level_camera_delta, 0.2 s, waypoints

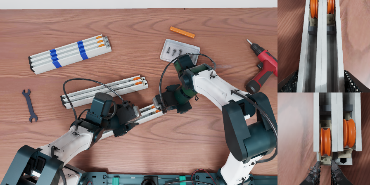R 75 860 248, -46 87 -20, -37 1 93, 13. L -54 858 208, 66 70 26, 36 0 -93, 42. Camera 900, -4 94 34, 100 4 0

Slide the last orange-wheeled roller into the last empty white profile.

R488500495500501502487 L501500500500501500458
